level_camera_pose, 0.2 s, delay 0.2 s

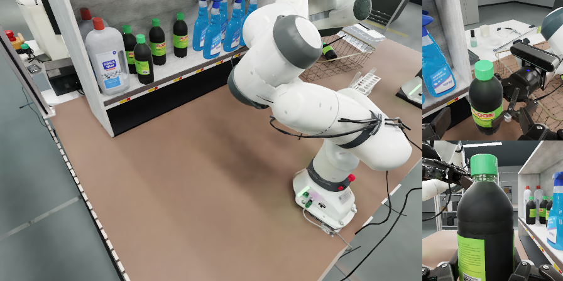R 419 486 1097, -71 0 -71, -71 0 71, 66. L 433 394 1036, -7 50 87, 100 0 8, 88. Camera 768, 6 75 66, 100 -9 0
R605621524429500429429500571066 L608599509493550587600500508088

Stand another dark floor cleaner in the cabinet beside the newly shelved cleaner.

R605621524429500429429500571026 L607602513493550586600500508088
